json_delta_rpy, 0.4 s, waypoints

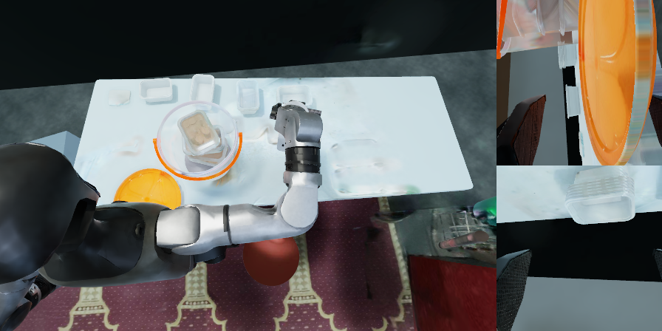R 271 -394 200, 53 -30 -80, 36 93 -11, 81. L 55 117 28, 68 -72 -13, -8 9 -99, 68. Camera -17 -239 764, 27 -2 -96, -9 -100 0

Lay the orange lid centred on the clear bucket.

{"right": {"position": {"x": 0.0, "y": 0.2, "z": -0.2}, "rotation": {"roll": 0.1, "pitch": 0.0, "yaw": 0.0}, "grip": 1.00}, "left": {"position": {"x": -2.4, "y": 2.5, "z": -1.6}, "rotation": {"roll": 0.3, "pitch": 1.0, "yaw": 0.3}, "grip": 0.00}}
